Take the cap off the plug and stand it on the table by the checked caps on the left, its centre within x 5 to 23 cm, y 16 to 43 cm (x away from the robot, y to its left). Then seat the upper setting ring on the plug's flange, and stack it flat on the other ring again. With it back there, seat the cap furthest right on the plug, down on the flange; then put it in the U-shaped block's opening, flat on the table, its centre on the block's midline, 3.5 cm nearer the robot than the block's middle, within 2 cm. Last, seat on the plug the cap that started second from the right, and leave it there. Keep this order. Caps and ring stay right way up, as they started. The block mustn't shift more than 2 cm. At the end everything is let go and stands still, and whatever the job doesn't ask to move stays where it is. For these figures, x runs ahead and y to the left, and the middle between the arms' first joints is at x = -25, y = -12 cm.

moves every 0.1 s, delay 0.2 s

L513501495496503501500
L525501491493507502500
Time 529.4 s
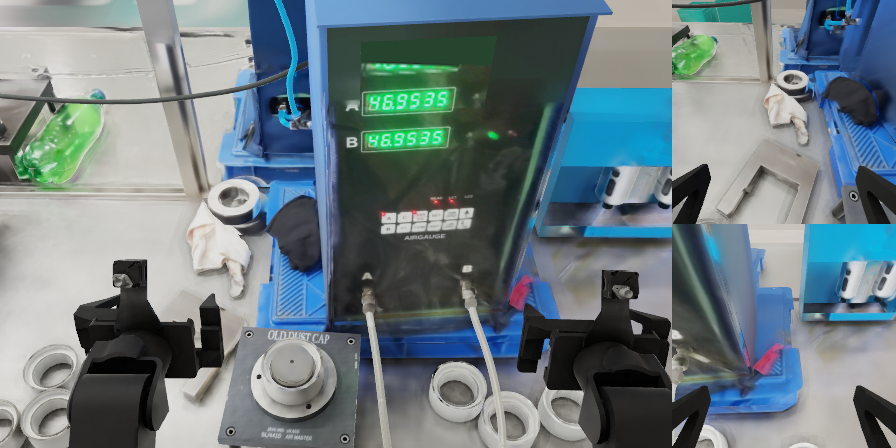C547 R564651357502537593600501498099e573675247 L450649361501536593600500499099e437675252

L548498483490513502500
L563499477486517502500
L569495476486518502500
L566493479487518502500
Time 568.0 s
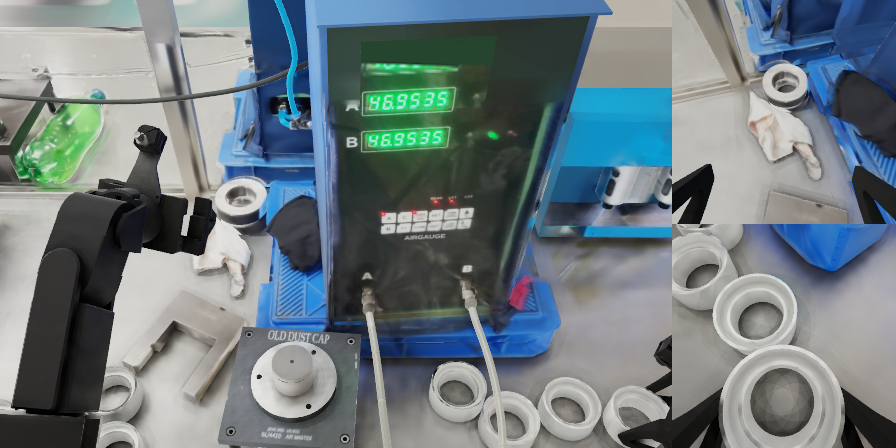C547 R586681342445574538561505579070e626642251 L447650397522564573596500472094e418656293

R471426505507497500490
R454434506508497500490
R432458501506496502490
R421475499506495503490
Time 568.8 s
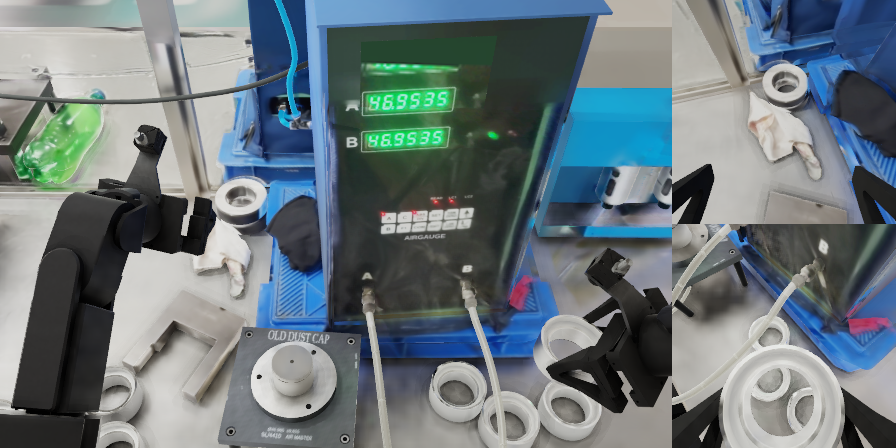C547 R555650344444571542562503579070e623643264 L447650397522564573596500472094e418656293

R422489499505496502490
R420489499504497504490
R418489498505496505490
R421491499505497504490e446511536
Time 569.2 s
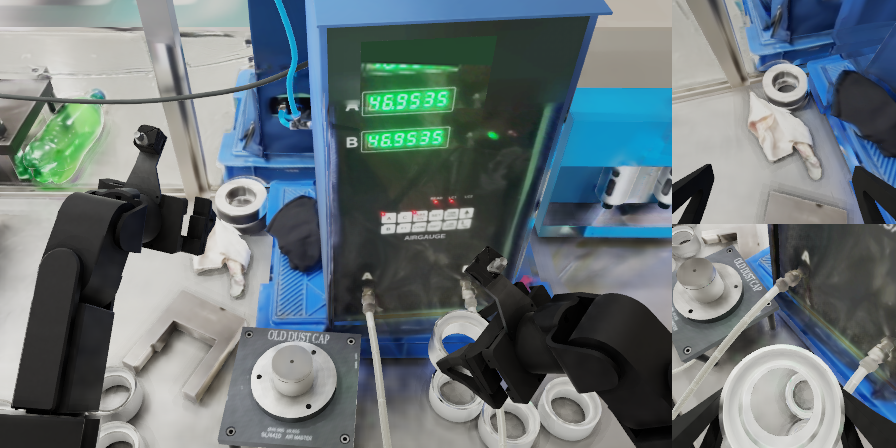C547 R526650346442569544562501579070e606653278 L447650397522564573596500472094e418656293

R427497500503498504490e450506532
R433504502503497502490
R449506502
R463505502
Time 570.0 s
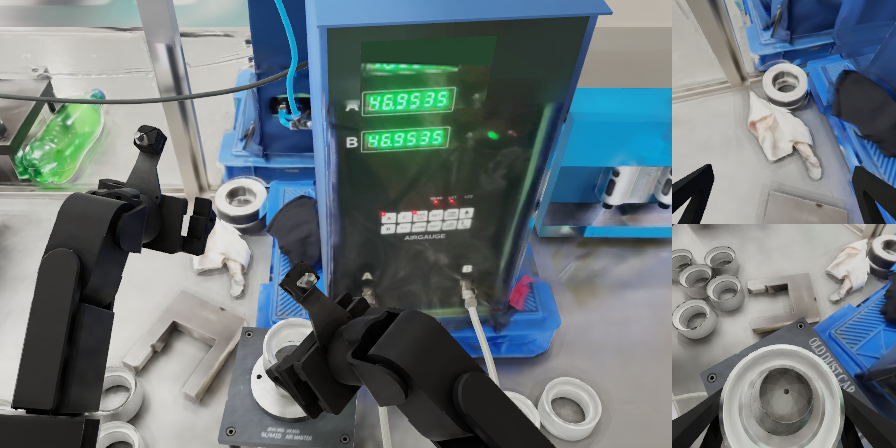C547 R485653345437564544559502581070e575662292 L447650396522564573596499472094e418656293

R498493504
R499494504
R498494503
R499497502
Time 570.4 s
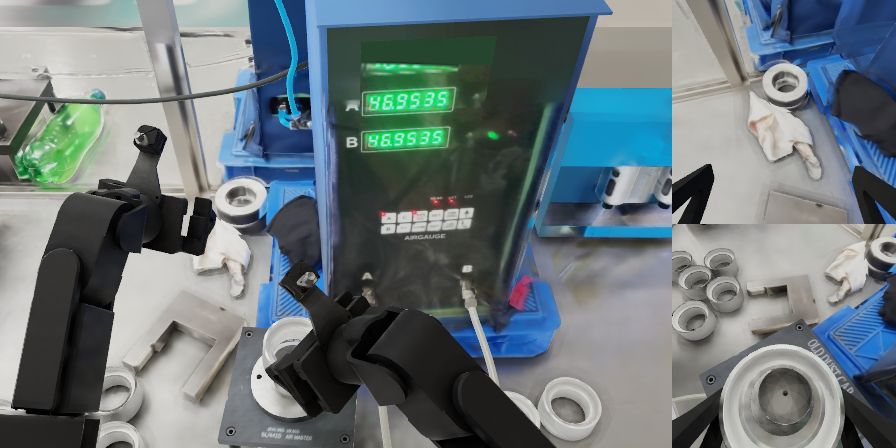C547 R485652346437564545559502581070e575662292 L447650396522564573596499472094e418656293

hold
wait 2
R500503500
R501507499
R502511499
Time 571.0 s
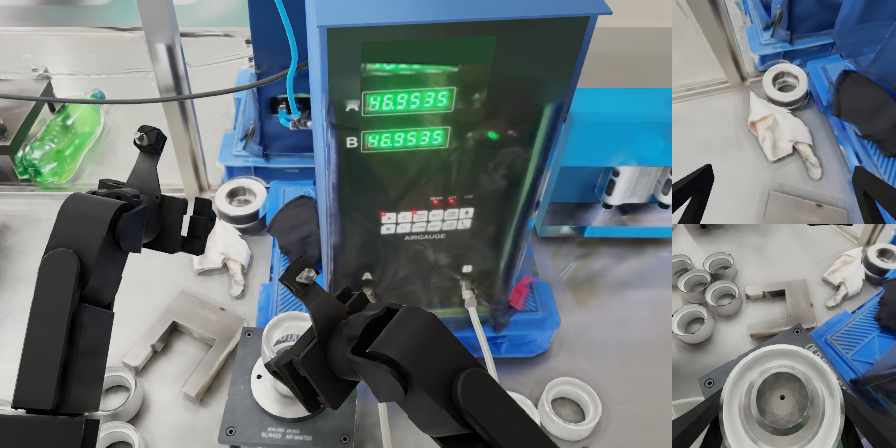C547 R485651346437562546559501581070e575661292 L447650396522564573596499472094e418656293

R503515498
R504516498
R504516498
R504514499
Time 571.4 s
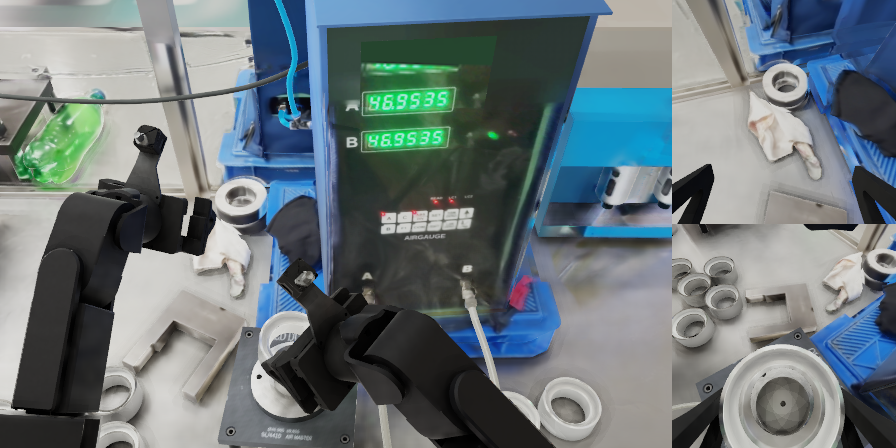C547 R484652346436561546559500581070e575662292 L447650396522564573596499472094e418656293

R504512500
R504511500498501497490
R503511500498501497490
R502510500497500496490e504496505
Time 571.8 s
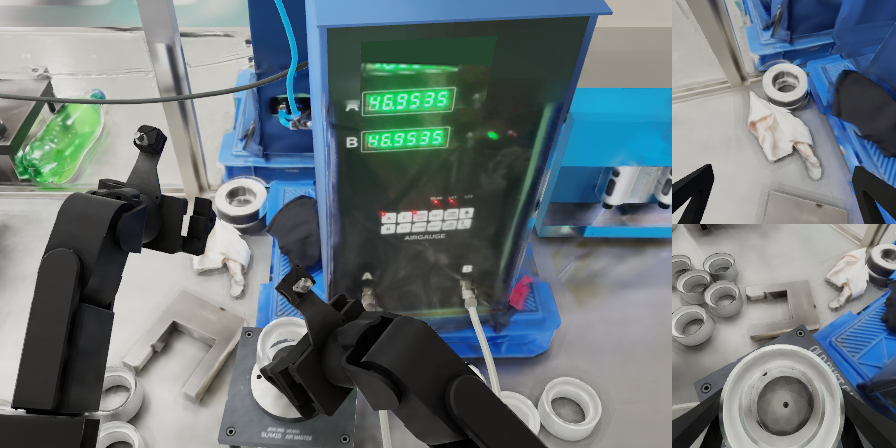C547 R484655346436562546559501581070e575662291 L447650396522564573596499472094e418656293

R502509501496500495490e503494508
R501510502496500493490
R501512501495500493490
R500512500495500494490
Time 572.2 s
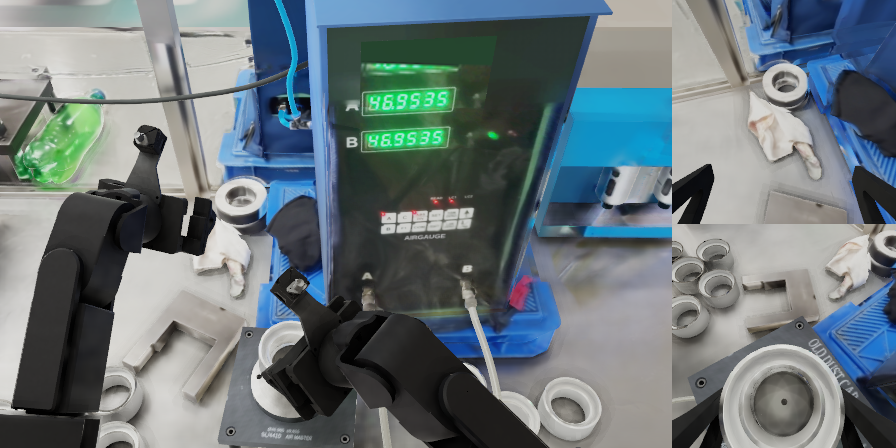C547 R484657347440566544559499581070e575661293 L447650396522564573596499472094e418656293

R499509500495500495490
R500510501496500496490e503493510
R499511501497500498490e505492509
R502512500
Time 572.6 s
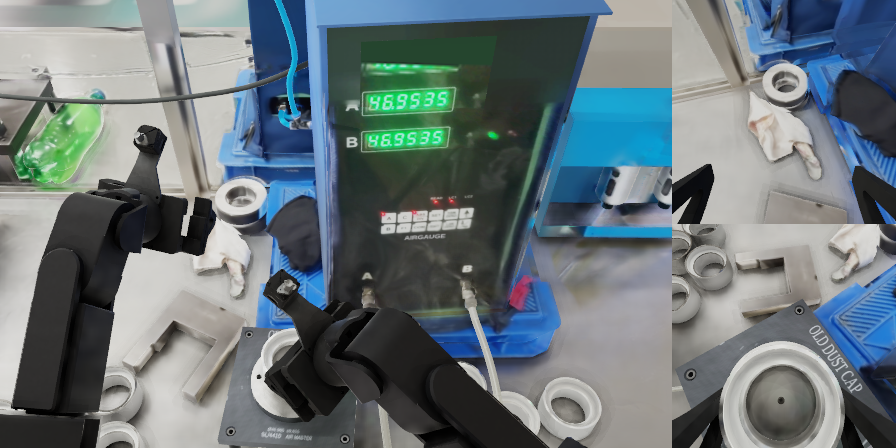C547 R484661347446574540559500580070e574660296 L447650396522564573596499472094e418656293

R502514499
R501513499
R501513499
R501508499e505497503
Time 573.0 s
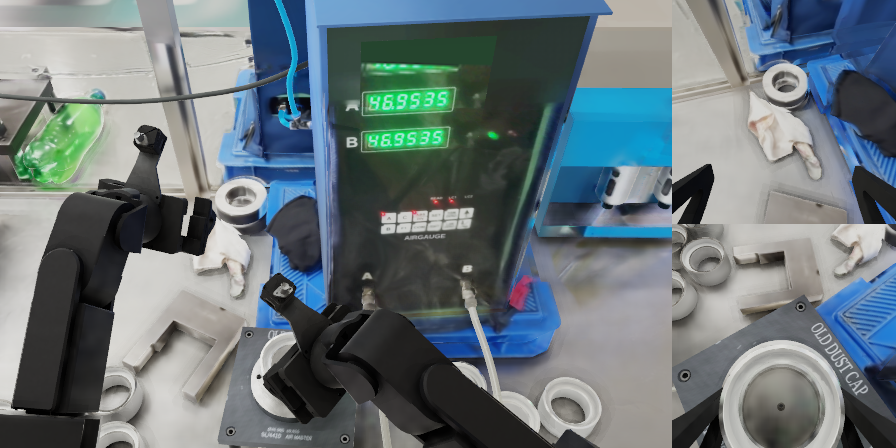C547 R484663347446575540559500581070e576658298 L447650396522564573596499472094e418656293

R501503499e505495505
hold
hold
hold
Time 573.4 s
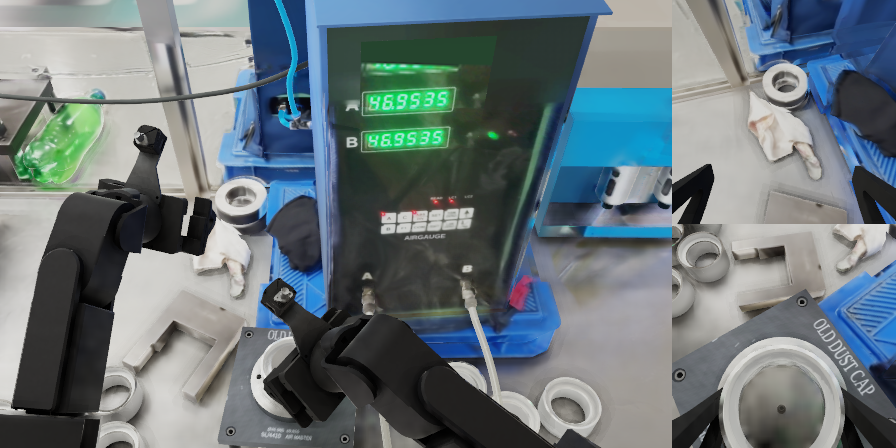C547 R484665347447575539559500580070e576657298 L447650396522564573596499472094e418656293

hold
hold
hold
hold
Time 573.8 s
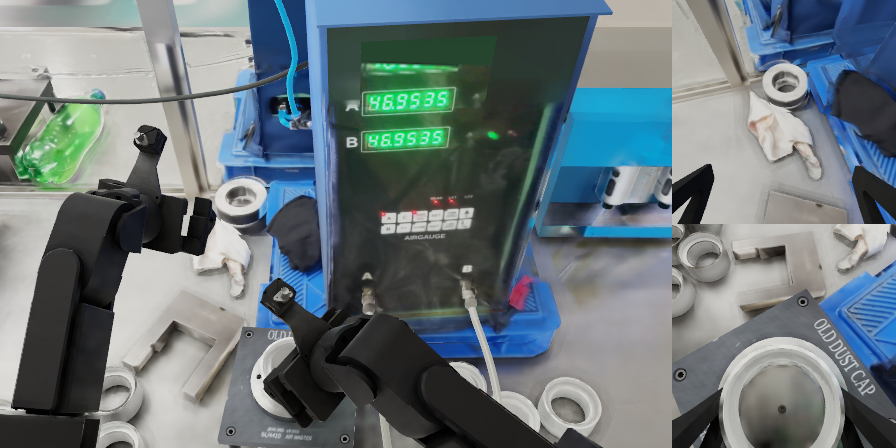C547 R484665347447575539559501581070e576657298 L447650396522564573596499472094e418656293

hold
R501500500500500500519
R501500500500500500519
R500500500500500500518
R501503498
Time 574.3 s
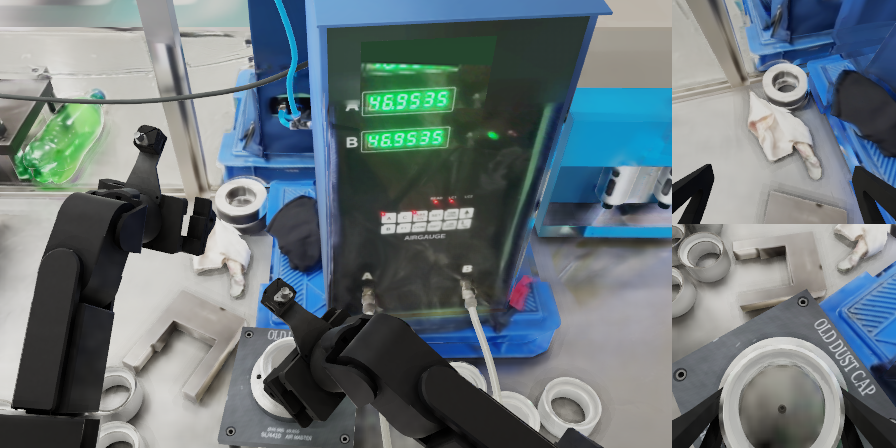C547 R484665347446575539559500581077e577657298 L447650396522564573596499472094e418656293

R501505497
R501504498
R501503498
R501503498
R500503498
R500490499
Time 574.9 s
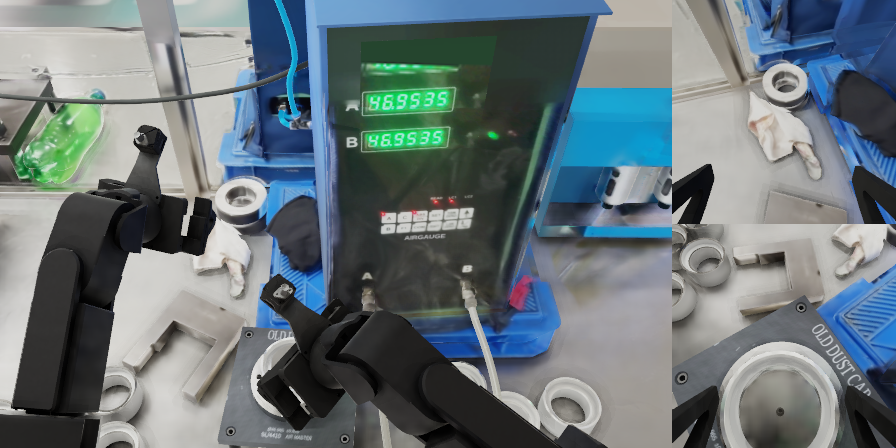C547 R483664348446574539559500581087e577657299 L447650396522564573596499472094e418656293

R500477500
R509459497502499501500
R517445495504498502500
R539453497504497503500e543473512
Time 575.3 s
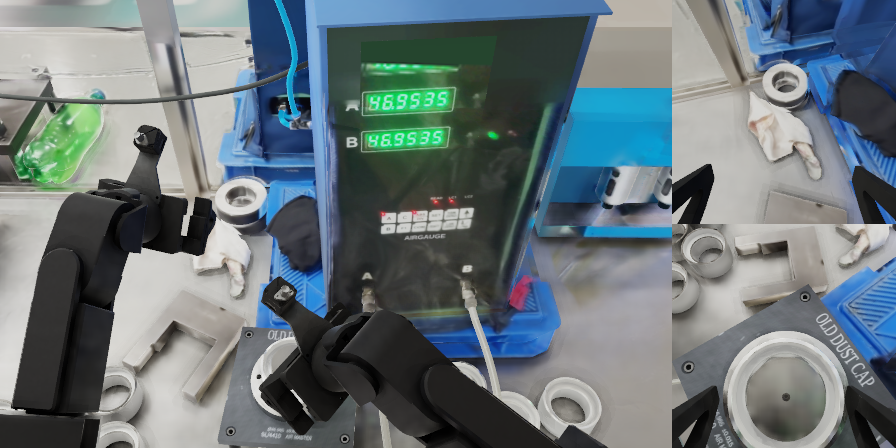C547 R485660345448577536559502581087e580655300 L447650396522564573596499472094e418656293

R561469502503498502500e568467502
R583489512504500496500 L505499489
R577494510503499499500 L510498477500501501500
R573496509503500500500 L521496458500502501500
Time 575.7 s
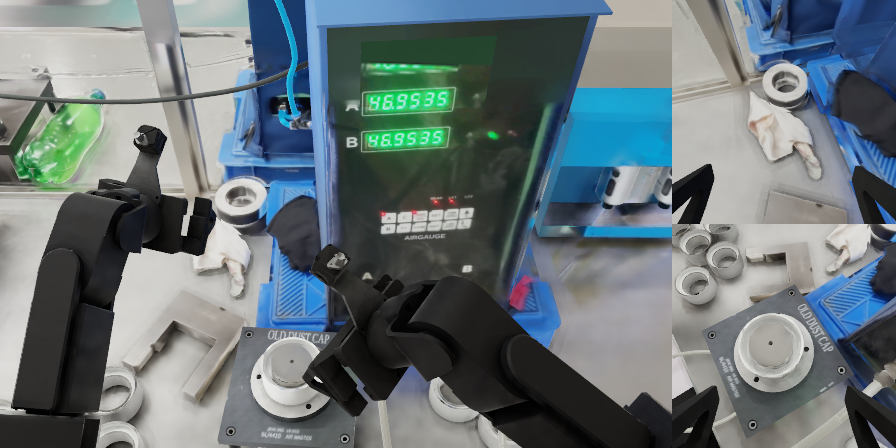C547 R501648343444575534554503584087e593647300 L447650396522565573596499472094e418656292

R576501508501500499500e566462463 L528492446499503501500
R577501509e561457462 L536489439501504500500e501516468
R580502513501501496500 L542489439502504500500e503514470
R579506514 L553497441501506502500
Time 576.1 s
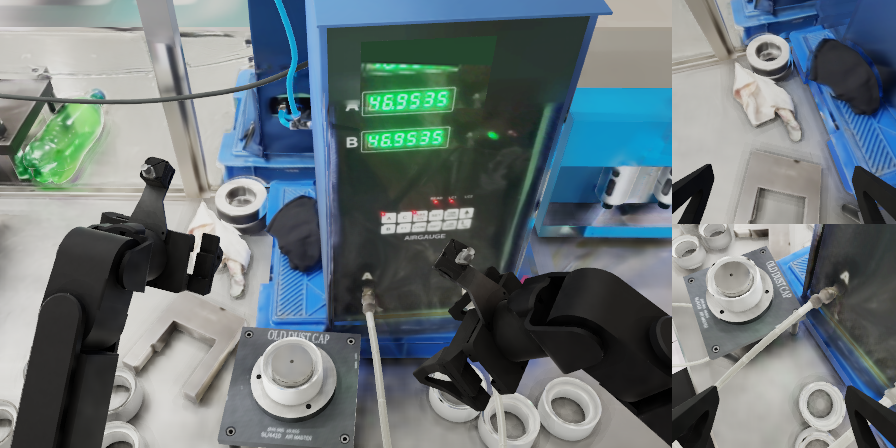C547 R527646343440573533549502587087e619635287 L452651379522568570596499471094e419661283

R580510514499502498500 L556501447501505501500
R573527512498501498500 L567506456500506498500e531517486
R567542514499502498500 L569509462499506498500e534515490
R545558509498502498500e500511485 L552518474499505500500
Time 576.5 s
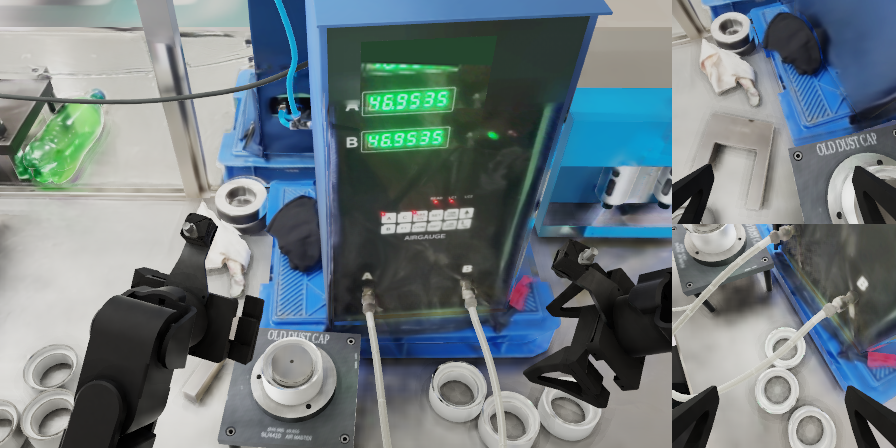C547 R554648345439573531545500590087e634621273 L468651358522569569595501469094e423668272

R528564507497502499500e492524493 L538524482499504498500
R510548505 L517526490
R502535505 L509522496
R503516504 L505511500
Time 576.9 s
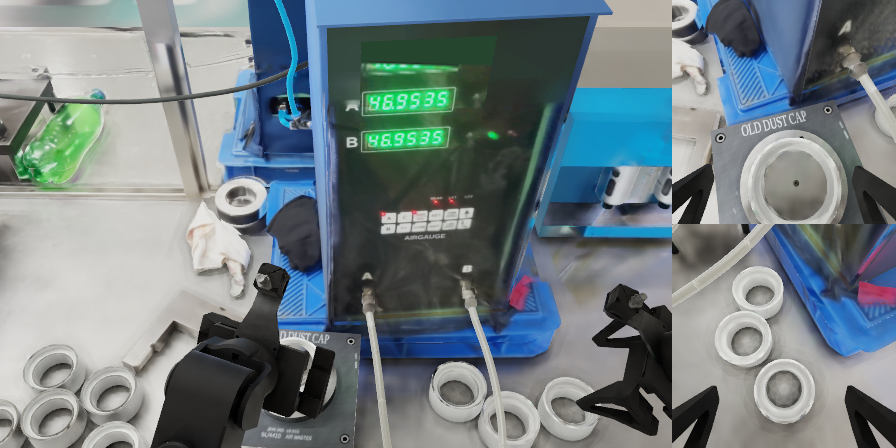C547 R569668346440574530544499590087e636622267 L484658348526569568593500464094e431672267

R503507503 L505505500e499499501
R501501502 L505502500
R500501502 L505502501
R501501502 L502501501
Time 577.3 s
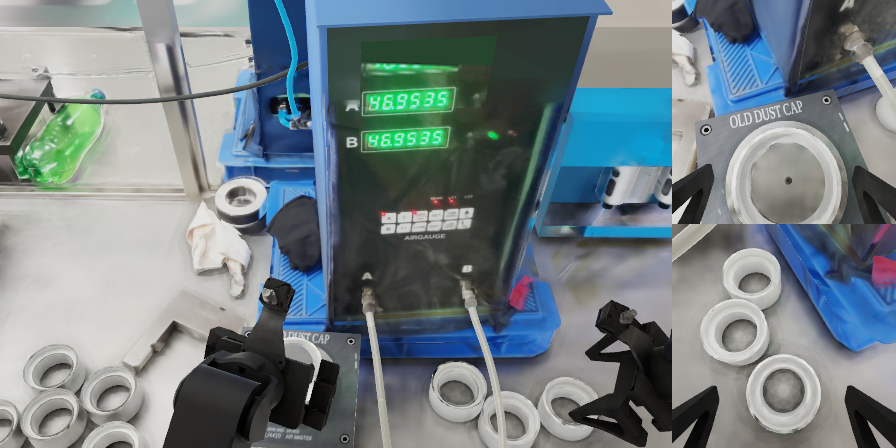C547 R569674347440574529544500590087e634625267 L485662347526569567594499465094e431672264

R500501502 L502501501
R500501502
R500501502
hold
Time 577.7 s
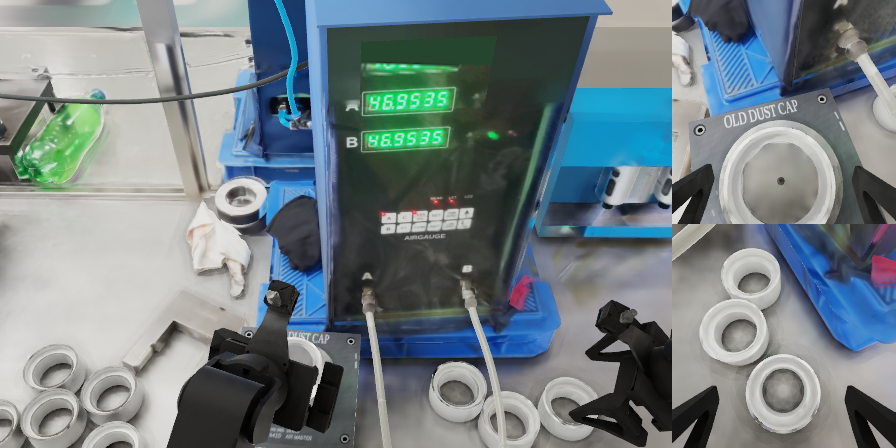C547 R569674347440574530544500590087e634626268 L486662347527570567593499464094e431672264

hold
hold
hold
L500499501500500500460
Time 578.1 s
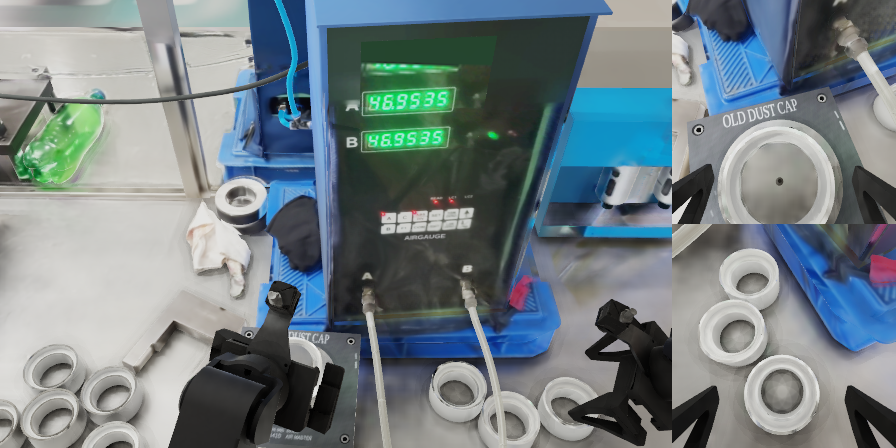C547 R570674347440574530545500589087e634626268 L486662347526570567593499464094e431672264

L500500500500500500460
L500500500500500500460
L500501500500500500460
L500500500500500500460
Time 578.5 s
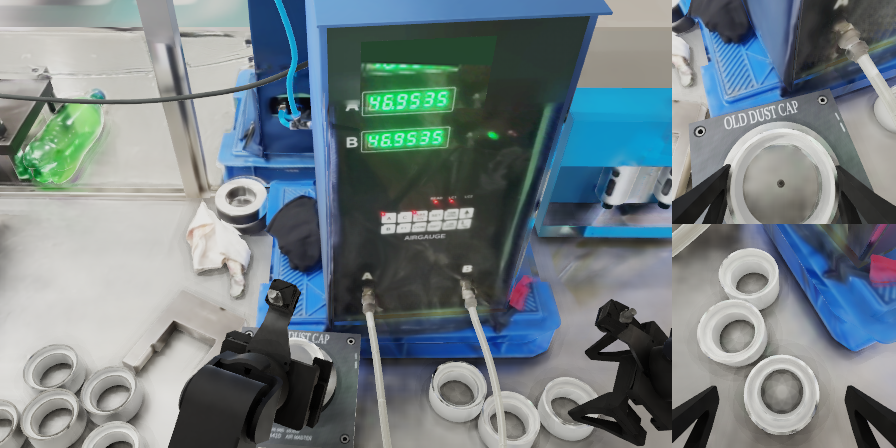C547 R570675347440574530545500589087e634626268 L486662348526569567593499464068e431672265

L500501500500500500460
L500497501502500499490
L501495502504500499490
L501491503504500498490
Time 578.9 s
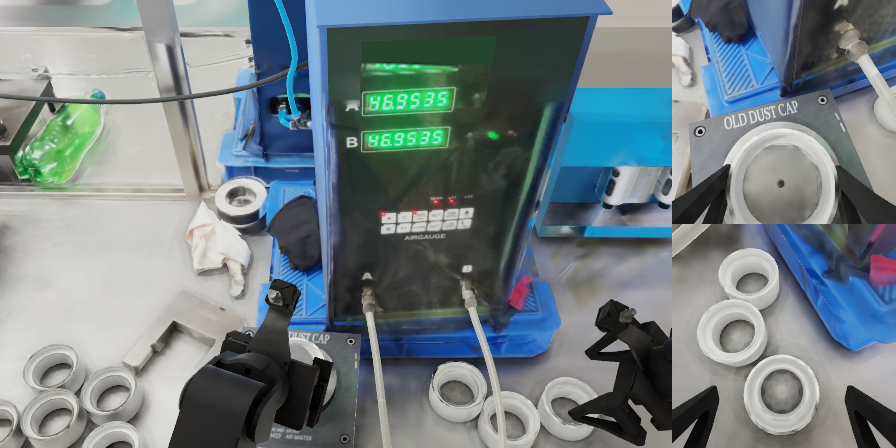C547 R570675347440574530545500589087e634626268 L486662348526569567593499464068e431672264

L502488504504500498490
L502483504505500498490
L501478504506500498490
L501472505507500498490e496496513
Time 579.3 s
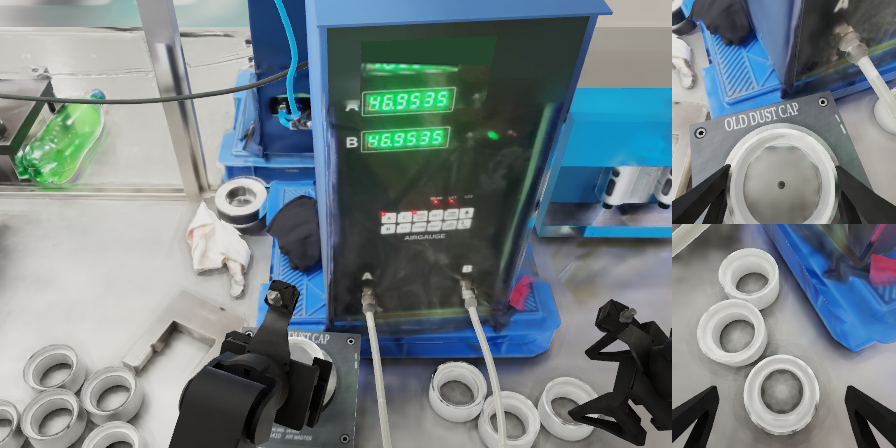C547 R570675347440574530545500589087e634626268 L486662348526568568593499464069e431672264

L501466505508500497490e496495516
L503462505510502497490
L502460505510501497490
L502457505510501497490
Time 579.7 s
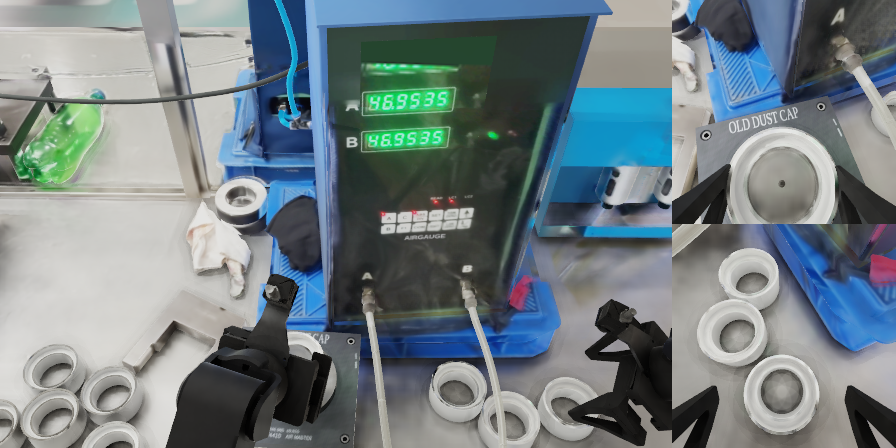C547 R570675347440574530545500589087e634626268 L486658348527567569594500465069e430671267

L501455505509500497490
L492466508508503497490
L483482508505505497490
L459497513501507501490
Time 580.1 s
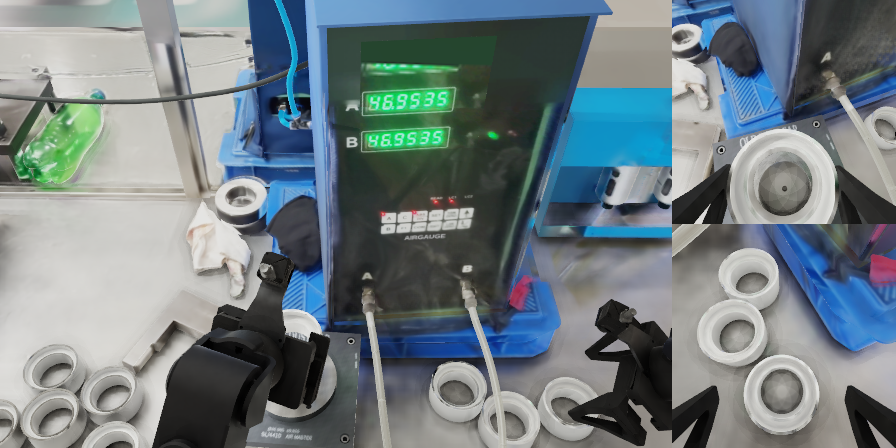C547 R570675347440574530545500589087e634626268 L486648349529563572593500463069e428670271

L440500521500508502490e425464498
L429504527500508505490e420454496
L427506528500510506490
L434518526499511503490
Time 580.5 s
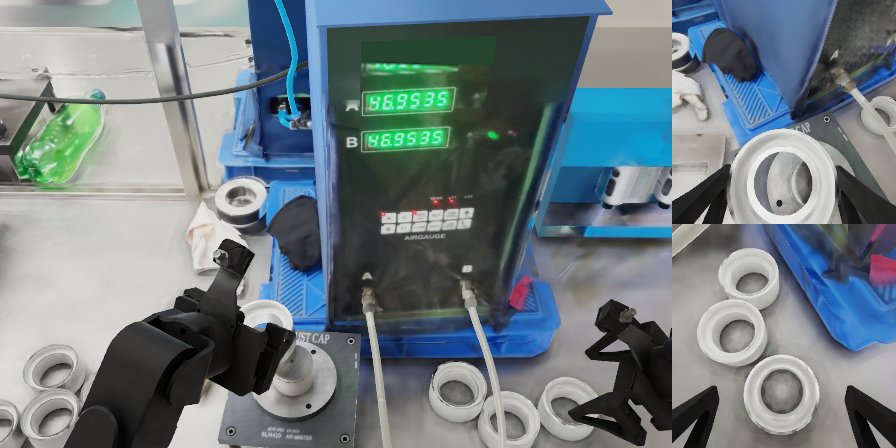C547 R570675347440574530545500589087e634626268 L471650354543564564584498445068e408659271

L437528526498511503490
L447541522496510503490
L456547520496510503490
L472543514496508502490
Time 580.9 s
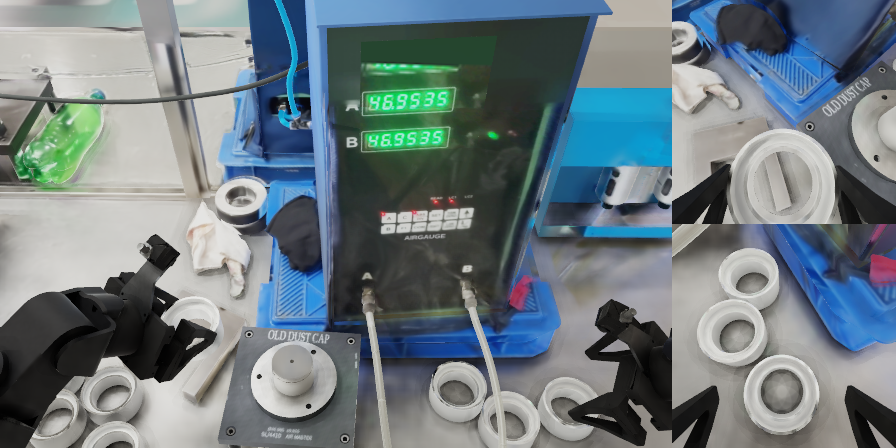C547 R570675347440574530545500589087e634626268 L453660360552566554572500430068e390646269

L480537510497505502490
L490521507
L496511507
L501500506
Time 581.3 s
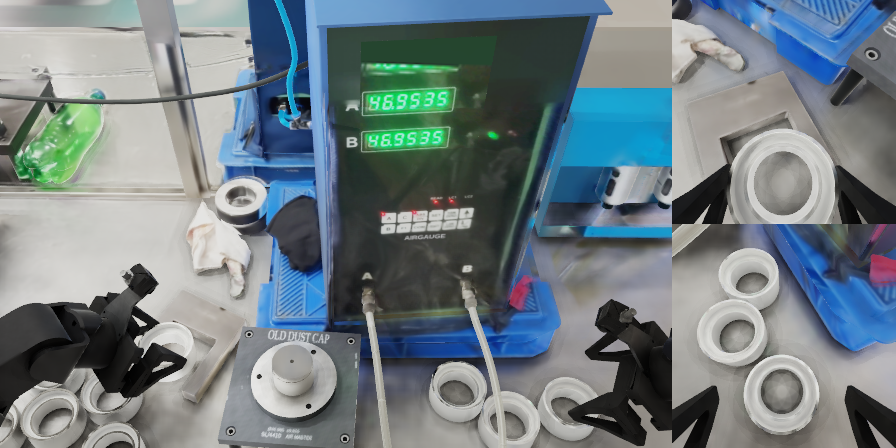C547 R570675347440574530545500589087e634626268 L443680363555572543562499422068e387642272

L504496504
L505493504
L505493504
L505493504
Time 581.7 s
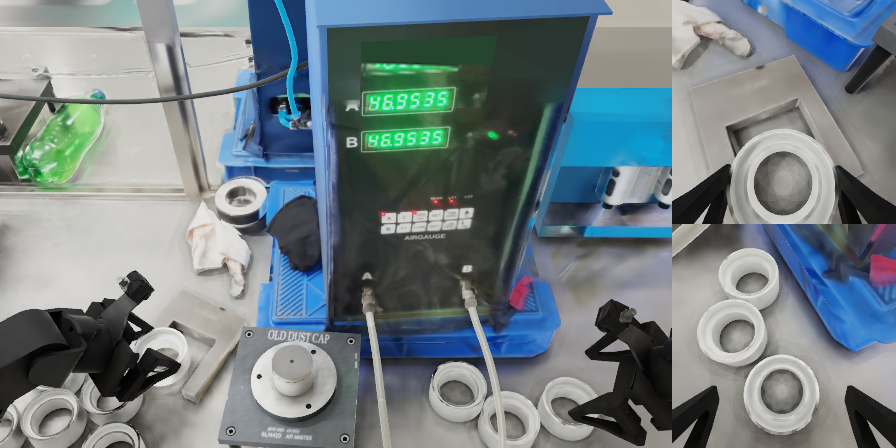C547 R570675347440574530545500589087e634626268 L442681364554572543563499422069e387642273

L505493504
L504493504
L503494503
L501495502
L501496501
L501496501
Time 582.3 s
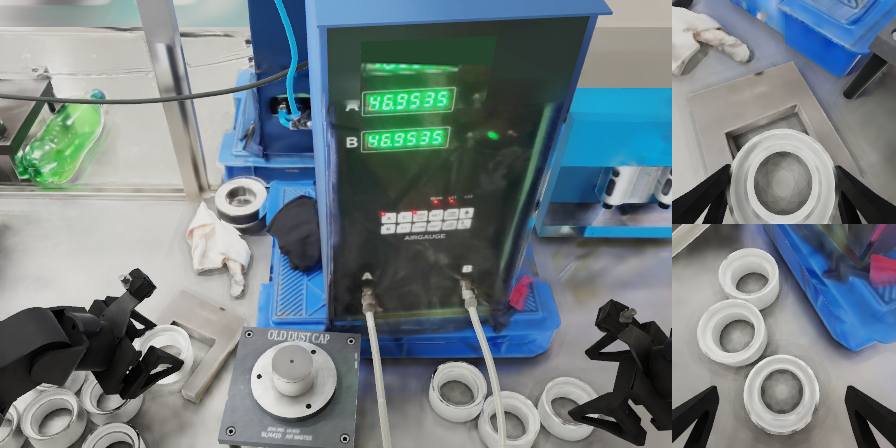C547 R570675347440574530545500589087e634626268 L442681365555571544563499422068e388642273

L501497501
L500498501
hold
hold
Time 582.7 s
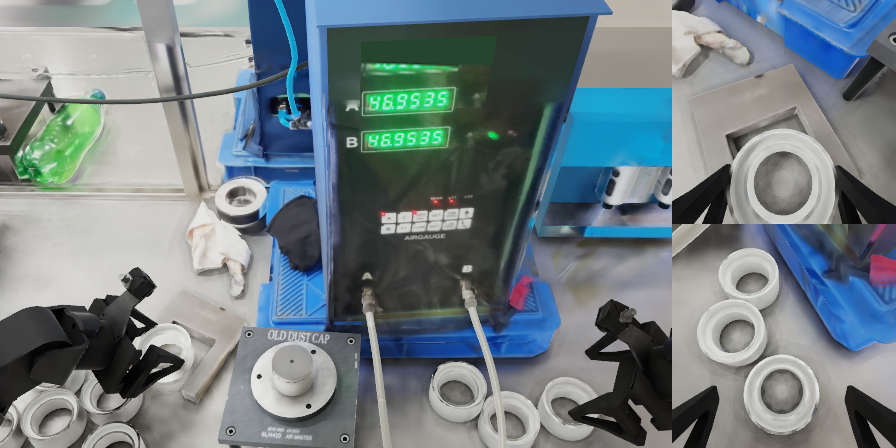C547 R570675347440574530545500589087e634626268 L443680365555571544563500422068e388642273

L501498501
L503498501
L503498501
L502499500
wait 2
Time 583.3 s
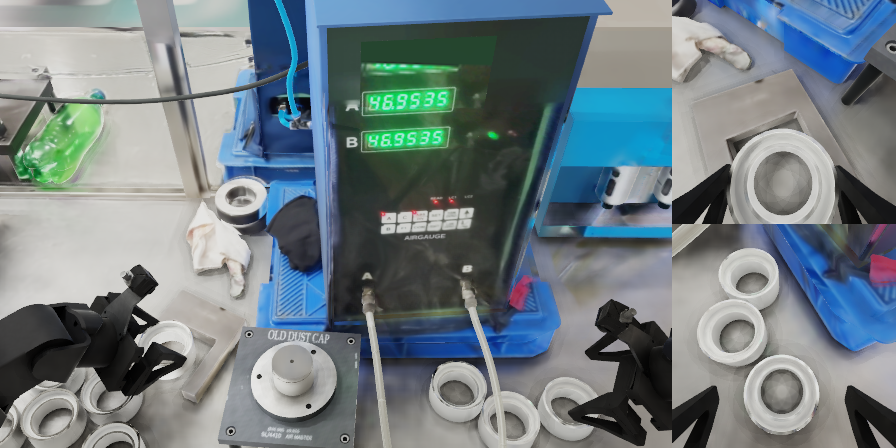C547 R570675347440574530545500589087e634626268 L443679365556570545563500422068e388642273

hold
L500502499
L500504499
L500507499
L500511499
L499517498
L499520497
L498520496
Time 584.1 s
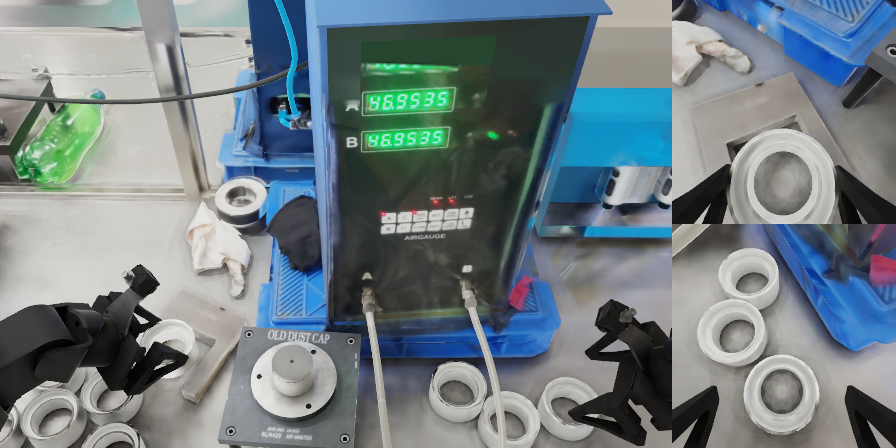C547 R570675347440574530545500589087e634626268 L444680366556569546563501422068e388643273

L499520495497500500490
L499517494497500500490
L500514494497500501490
L500511494
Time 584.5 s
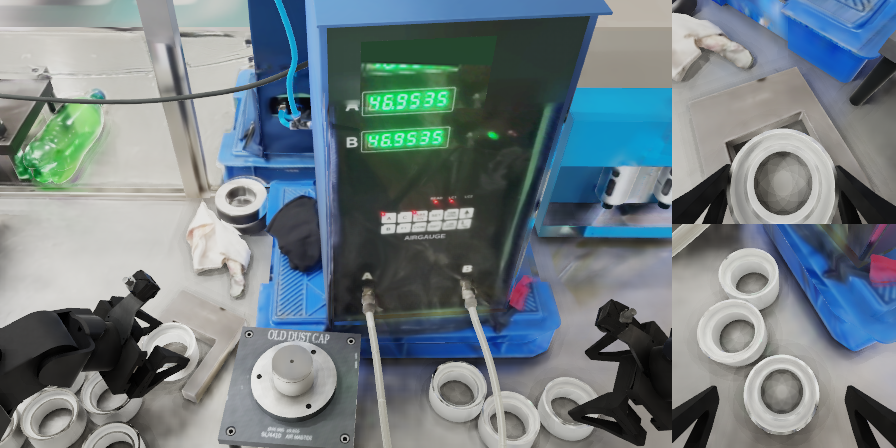C547 R570675347440574530545500589087e634626268 L444683367556569546563501422068e389644274

L500511494
L500510494
L500510495
L500508496
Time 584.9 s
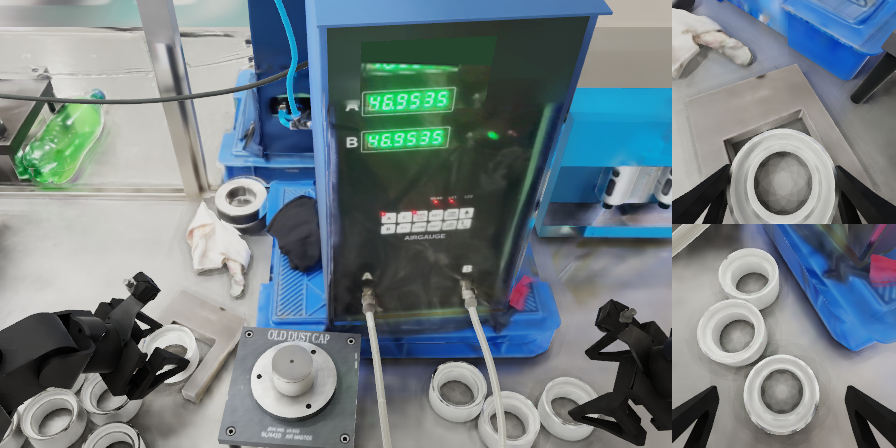C547 R570675347440574530545500589087e634626268 L443683366556569546563500422068e389644274

L500505498
L500502499
hold
hold
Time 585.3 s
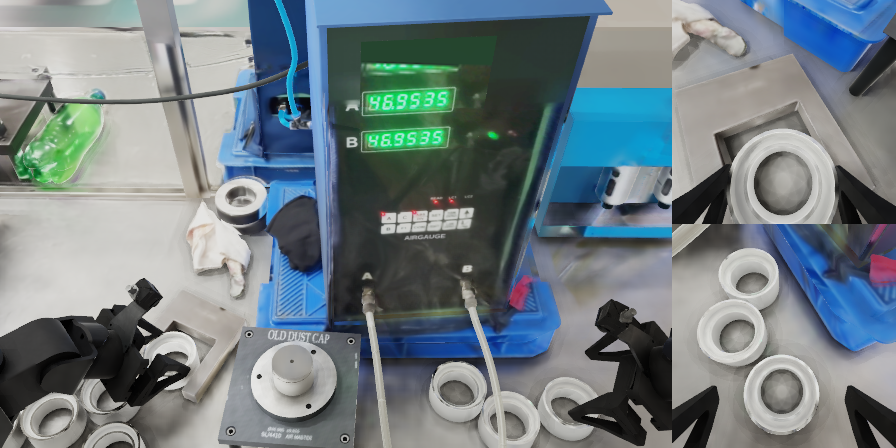C547 R570675347440574530545500589087e634626268 L443685365556570544563499422068e389644273

R498512500 L500500500500500500518
R495524501 L500499500500500500518
R495534500 L500499500500500500517
R496539497
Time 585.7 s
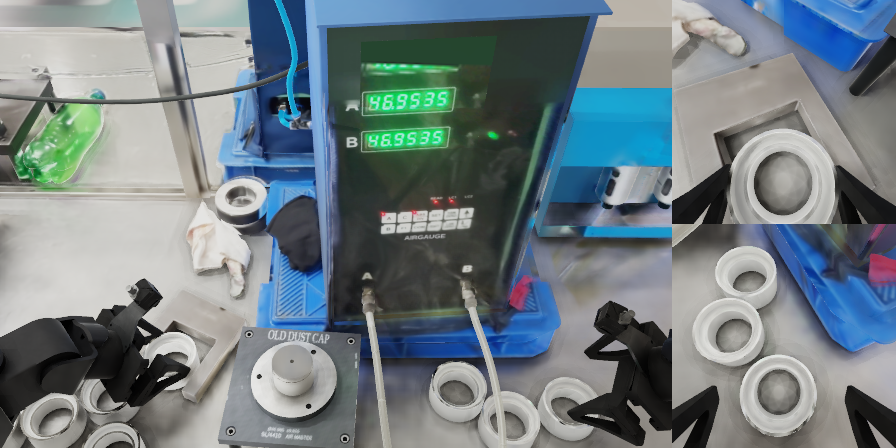C547 R569678349441574531545498589087e633628268 L444685365556570545563499422082e389644273

R501530497 L500489500
R500521495 L500479500
R500511496499499499494 L499462499
R499506496499499500494 L494452499
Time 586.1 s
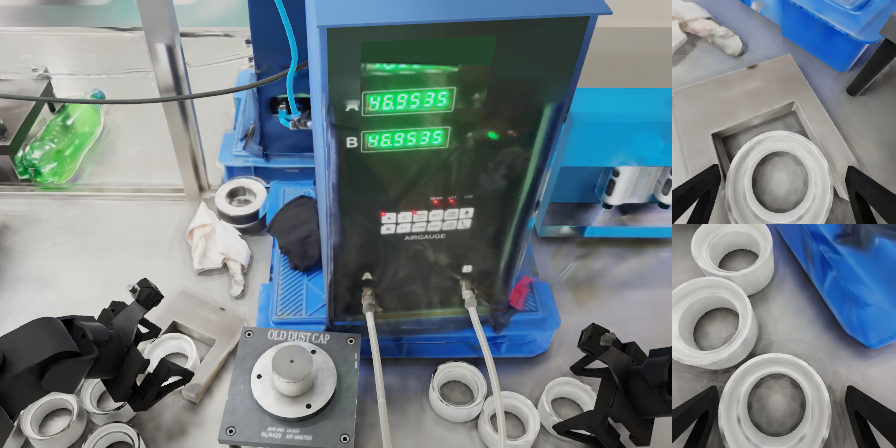C547 R569687349440574531545499589087e630632269 L445683364557570543562498422085e389643273

R499505496499500500490 L486448492503500502500
R499504496498500500494 L485449485
R498504496498499500460 L486464482
R498503497499500500460 L489480482
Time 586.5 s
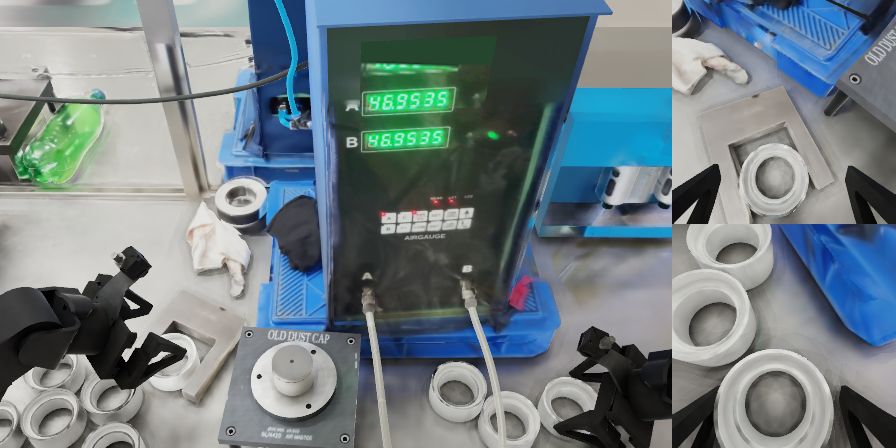C547 R569688349440574531545499589076e629633269 L443664362557569544563498422085e385639272

R499503499499500500460 L494495488
R499502498499500500460 L494500494
R499502498499500500460 L495500498
R499502498 L495500498
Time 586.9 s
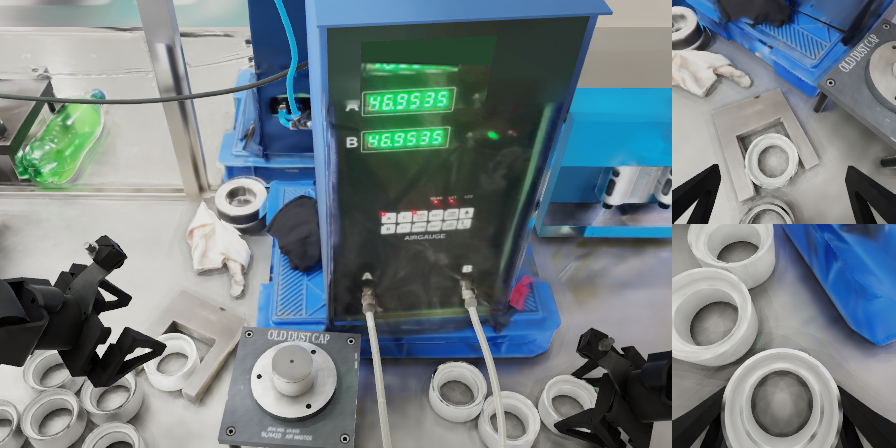C547 R568688348440574531545499589070e629633269 L441659359557569545562500422085e381635268

R499502498 L495500498
R499502498 L495500498
R499502498 L496501498
R499502498 L498501499
R499502498
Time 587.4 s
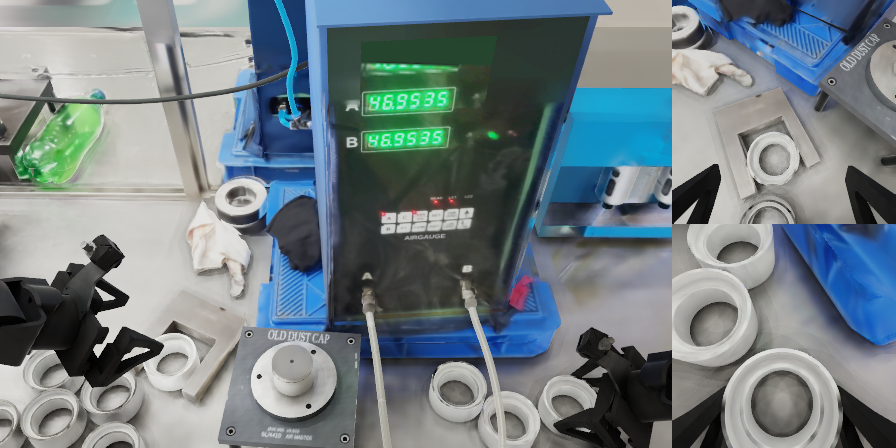C547 R568688349440574531545499589070e629633269 L440659358556569545562500422085e380635268

R499502498
R499502498
R499502498
R499502498
R499502498
R499502498
R500502498
R499502498
R500491499
R499479498
R501458500502500500490
R502439502505500501490
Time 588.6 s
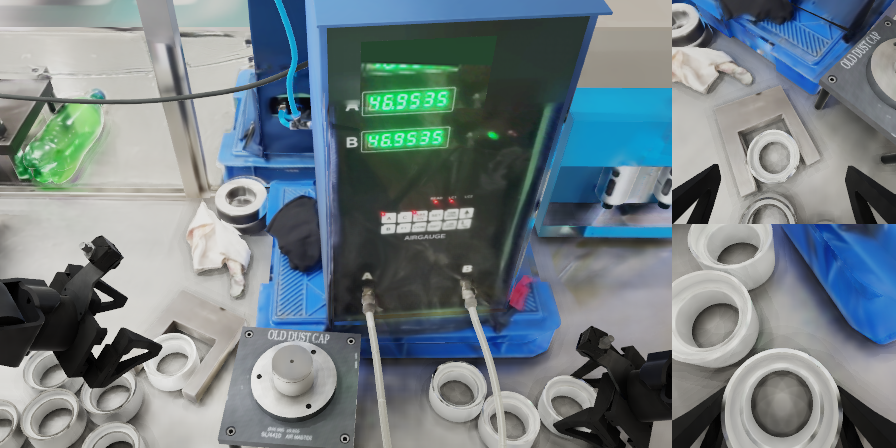C547 R568688348440575529546502589070e630632269 L440659358556570545562500422085e380634268

R500419508508501502490
R495409512510503503490
R474413510511502503490
R459423504510501503490
